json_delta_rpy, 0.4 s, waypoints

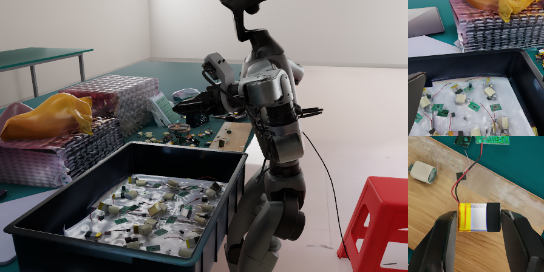R 80 -400 74, 56 27 -78, 42 -91 -1, 29. L 156 284 267, 90 -35 -25, -35 -94 2, 82. Camera 17 1053 457, 13 -94 -32, -99 -14 0

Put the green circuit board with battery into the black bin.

{"right": {"position": {"x": 87.0, "y": 131.8, "z": 37.9}, "rotation": {"roll": 8.3, "pitch": -17.2, "yaw": 11.1}, "grip": 0.00}}
